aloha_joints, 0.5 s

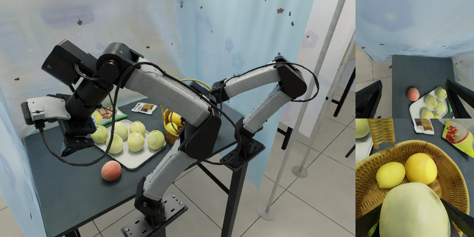R joints 36 60 31 -25 27 2, 256 -139 110, 68 -7 -73, 28 -90 35, 72. L joints 50 58 92 -83 0 -40, 133 390 364, 42 51 -75, 90 -12 43, 97. Camera -384 459 719, 62 -53 -58, -65 -76 -1
[0.874, 1.006, 1.614, -1.448, -0.006, -0.699, 0.99, 0.620, 1.050, 0.537, -0.444, 0.467, 0.043, 0.74]

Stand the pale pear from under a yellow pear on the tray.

[0.874, 1.006, 1.614, -1.448, -0.006, -0.699, 0.98, 0.885, 1.098, 0.702, -0.651, 0.628, -0.278, 0.63]
